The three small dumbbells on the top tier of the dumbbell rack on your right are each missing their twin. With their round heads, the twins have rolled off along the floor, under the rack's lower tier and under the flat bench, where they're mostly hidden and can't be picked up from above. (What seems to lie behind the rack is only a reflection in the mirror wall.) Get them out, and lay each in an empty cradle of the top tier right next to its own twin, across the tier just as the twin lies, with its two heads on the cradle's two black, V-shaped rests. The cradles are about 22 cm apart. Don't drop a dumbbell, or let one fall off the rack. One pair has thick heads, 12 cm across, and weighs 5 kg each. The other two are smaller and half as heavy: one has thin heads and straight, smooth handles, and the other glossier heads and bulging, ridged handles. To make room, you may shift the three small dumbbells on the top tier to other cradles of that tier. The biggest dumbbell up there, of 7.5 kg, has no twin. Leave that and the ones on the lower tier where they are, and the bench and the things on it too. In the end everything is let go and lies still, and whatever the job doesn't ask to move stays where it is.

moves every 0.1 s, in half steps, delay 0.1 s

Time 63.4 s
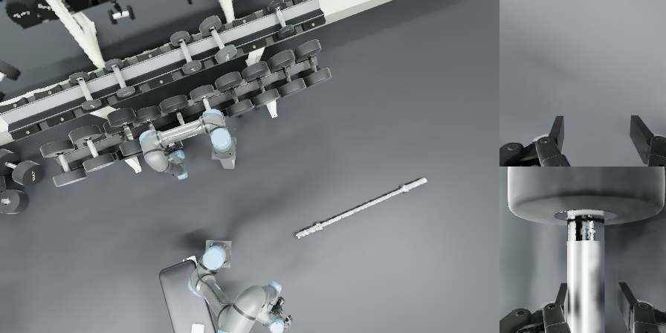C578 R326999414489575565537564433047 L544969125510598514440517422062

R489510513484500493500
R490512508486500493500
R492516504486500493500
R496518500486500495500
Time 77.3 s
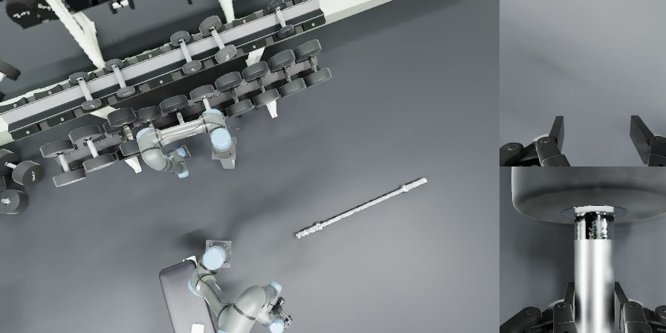C578 R344999392507595531547524415035 L544969125510598514440517422062

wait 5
R500498500500500500466
hold
hold
hold
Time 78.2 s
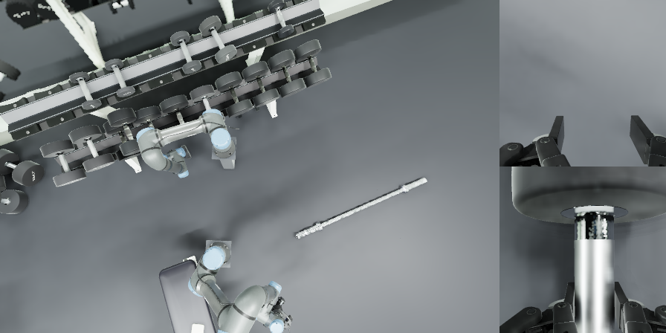C578 R344999392507595531547524415034 L544969125510598514440517422062

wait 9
R500496500
R498496498
R496496498
R494494498
R492494498
R490494498498500504490
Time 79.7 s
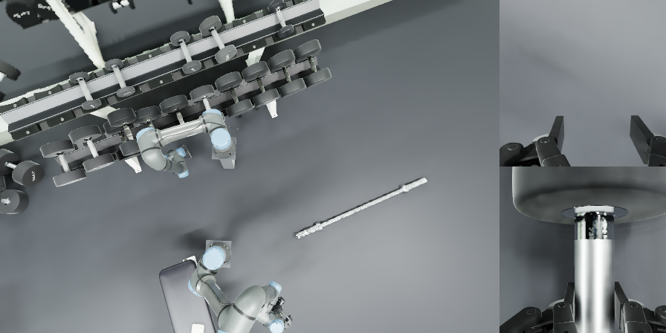C578 R344999392508595531547524415035 L544969125510598514440517422062

R490494498
R488492497
R492494498
R490492498
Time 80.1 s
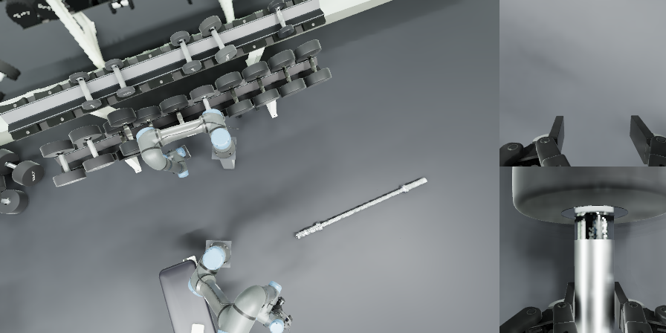C578 R343999392507595531547524415035 L544969125510598514440517422062

R490488496
R490484496
R494474494
R498468492500498502490
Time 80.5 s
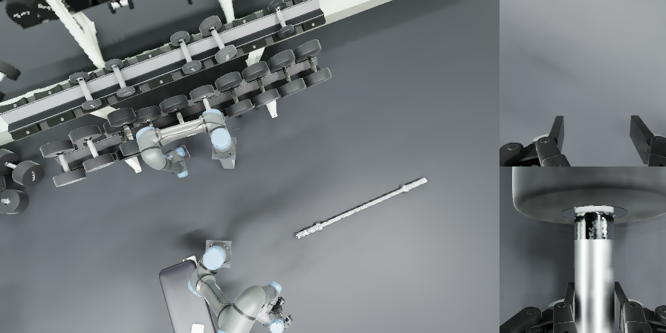C578 R343999391507595531547524415034 L544969125510598514440517422062

R497454486
R495446482500496502490
R497430474500496502490
R503420468500494500490
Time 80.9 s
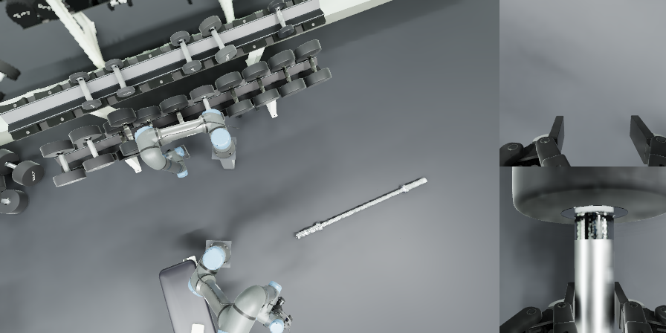C578 R343999389506595531549524416034 L544969125510598514440517422062

R504404460500492500490
R506396454500488500490
R508386448500486500490
R510382444500486498490
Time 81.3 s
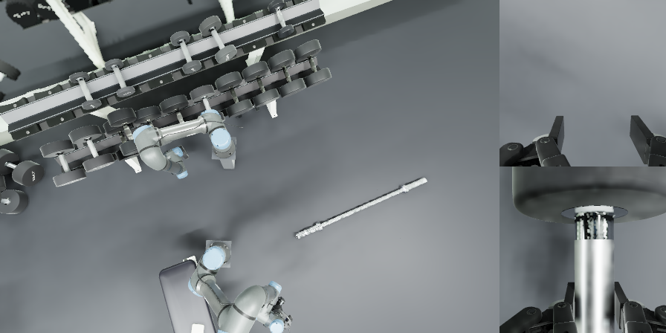C578 R345999381505595532554524420034 L544969125510598514440517422062

R511380441500486498490
R513380439500484498490
R517382441500482498490
R517382441500482498490
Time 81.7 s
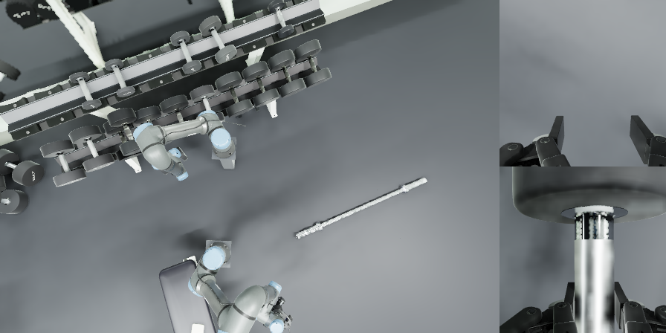C578 R348999371504594533563523425034 L544969125510598514440517422062

R519382441500480498490
R519382441502480498490
R521382441502478498490
R520382443502476498490
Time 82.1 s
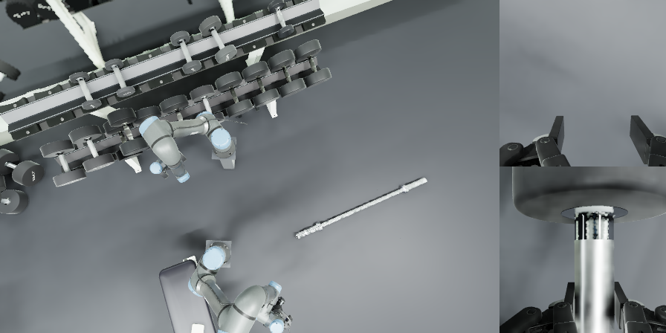C578 R353979360502594534572522434034 L544969125510598514440517422062

R520378449502474498490
R518376453502472496490
R516374459502470496490
R512372465502468496490
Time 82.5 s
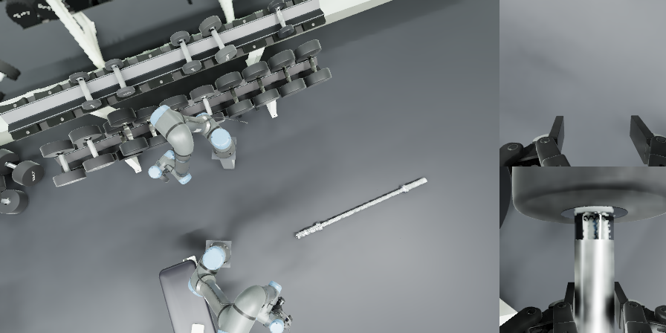C578 R357957352499593536583520448034 L544969125510598514440517422062

R503368478504464498490
R498366490504462498490
R487368513506460498490
R479370525504460498490
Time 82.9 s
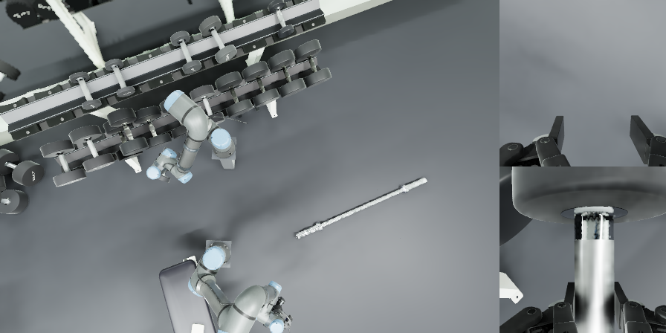C578 R358934351494592538593519470034 L544969125510598514440517422062

R470378549506460498490
R469384563506462498490
R467394580506468500490
R470398583504470502490
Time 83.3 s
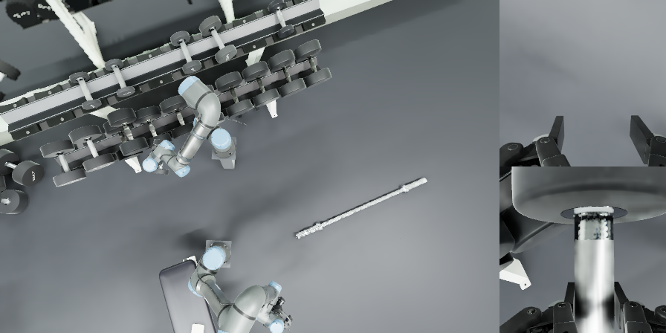C578 R354913362487591539598517494034 L544969125510598514440517422062

R474404591504474502490
R478406595504476502490
R482408599504480502490
R484408601504480502490
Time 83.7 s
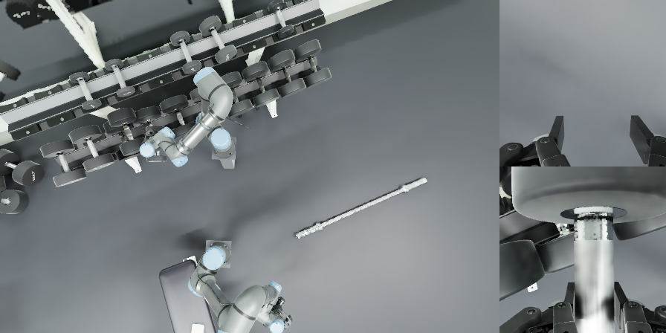C578 R351898380482590539598516509034 L544969125510598514440517422062

R488410603504482504490
R491410605504484504490
R495412606504486504490
R493410606504486504490
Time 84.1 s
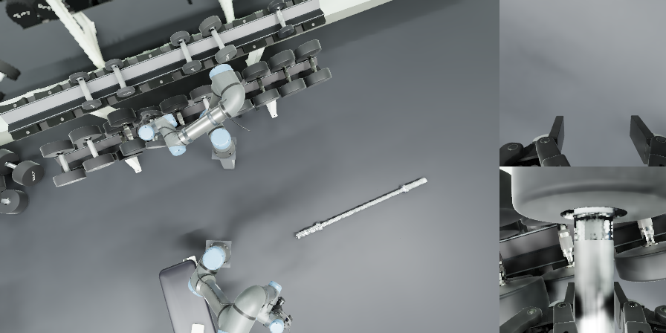C578 R351883399478589540597515520034 L544969125510598514440517422062

R499412606504486504490
R499410606504488504490
R503408606502488504490
R503410606502490506490
